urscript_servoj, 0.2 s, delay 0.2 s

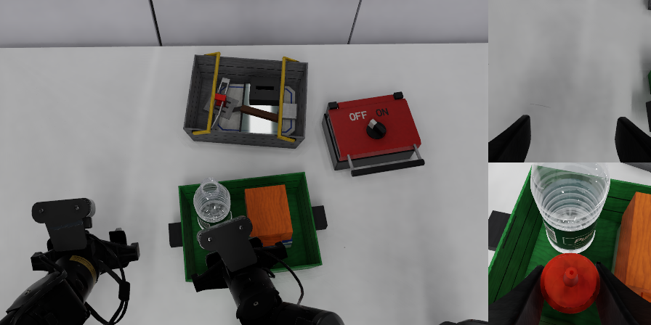R joints 70 108 -59 -67 34 101, 257 49 103, 66 27 -70, 36 -93 -1, 35. L joints -29 63 -27 40 31 -65, 254 247 149, 61 5 -79, 10 -100 1, 59. Camera 17 24 924, 43 0 -90, 0 -100 0
servoj([1.2187, 1.8769, -1.0240, -1.1640, 0.5901, 1.7703]) # right
rq_move(165) # right
servoj([-0.5137, 1.1065, -0.4713, 0.7027, 0.5492, -1.1386]) # left
rq_move(104) # left

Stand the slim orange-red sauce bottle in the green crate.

servoj([1.2294, 1.9144, -1.0048, -1.2137, 0.5816, 1.8271]) # right
rq_move(192) # right
rq_move(102) # left
